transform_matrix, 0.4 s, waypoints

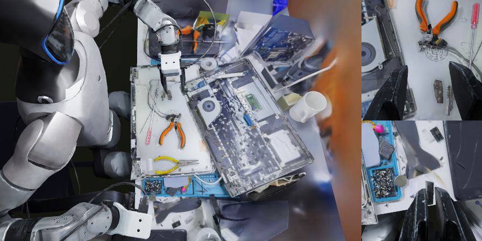R 119 -282 76, 47 -5 -88, -20 -98 -5, 7. L 218 65 87, 6 -72 -69, -100 -4 -5, 39. Camera 222 -244 712, 2 32 -95, 100 -5 0
right matrix: 0.862 -0.197 0.467 0.119 -0.198 -0.979 -0.047 -0.282 0.466 -0.052 -0.883 0.076; gripper: 0.007
left matrix: -0.010 -0.998 0.063 0.218 -0.694 -0.038 -0.719 0.065 0.720 -0.051 -0.692 0.087; gripper: 0.039

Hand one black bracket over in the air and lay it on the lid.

right matrix: 0.682 0.177 0.709 0.189 -0.076 -0.948 0.310 -0.208 0.727 -0.265 -0.633 0.093; gripper: 0.000
left matrix: 0.035 -0.968 0.249 0.243 -0.597 -0.220 -0.772 0.029 0.801 -0.122 -0.586 0.096; gripper: 0.038
